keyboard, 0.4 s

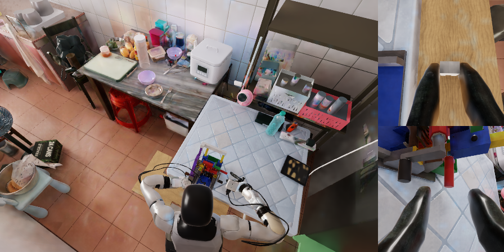R 248 1066 397, -43 48 76, 36 -68 64, 39. L 93 1144 302, 63 71 -32, -46 1 -89, 19. Camera 1199, 1 82 57, 100 -2 0

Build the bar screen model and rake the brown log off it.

L> r1 x19
